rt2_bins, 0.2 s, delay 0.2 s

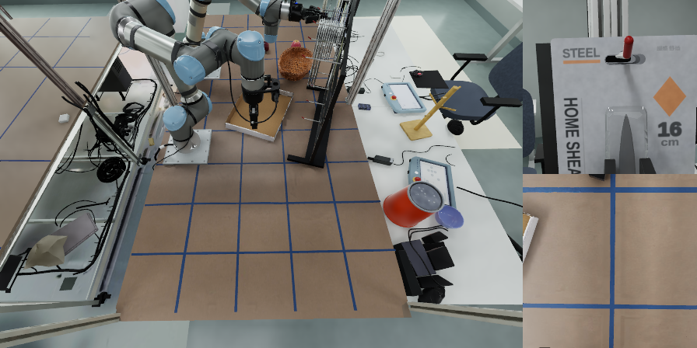R 402 -504 357, 0 0 -100, 1 -100 0, 88. L 745 61 475, 96 -28 -1, -28 -96 0, 16. Camera 433 -1113 997, -1 48 -87, 100 -1 -1

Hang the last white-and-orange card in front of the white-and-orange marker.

0 128 128 128 128 128 128 0 130 128 128 128 128 128 255
